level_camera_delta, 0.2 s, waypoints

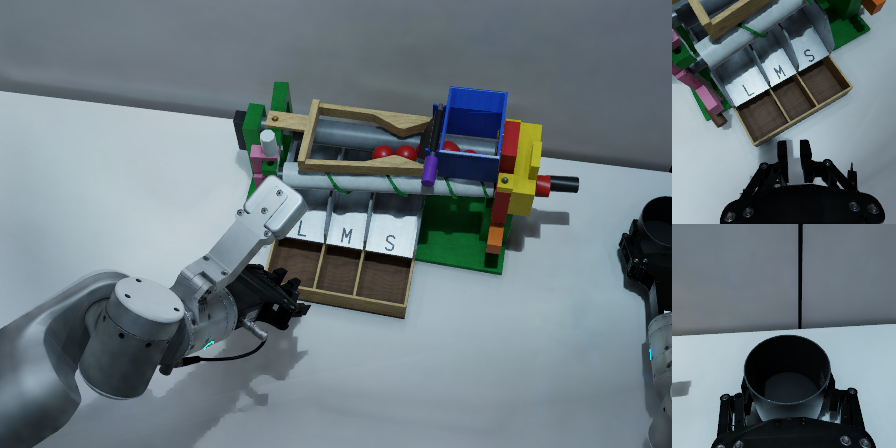R 384 1012 551, 14 26 96, 99 1 -15, 60. L -55 915 445, 43 72 55, 78 0 -62, 11. Camera 1043, 0 87 49, 100 0 0

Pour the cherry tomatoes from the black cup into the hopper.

R500500500500500500511 L500500500
